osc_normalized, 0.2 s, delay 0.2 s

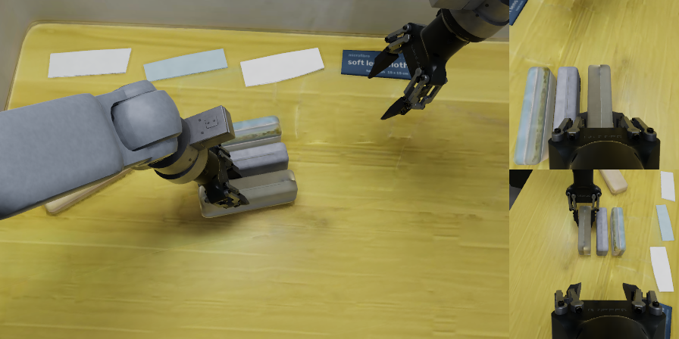R 499 -264 225, 5 42 -90, 100 -5 3, 66. L 470 -56 59, -2 -42 -91, -100 4 1, 38. Camera 96 21 1005, 39 -10 -91, -25 -97 0

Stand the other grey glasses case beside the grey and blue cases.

[-0.001, 0.003, 0.005, 0.000, 0.000, 0.000, -0.30, -0.004, 0.002, -0.012, -0.003, -0.002, 0.000, 1.00]
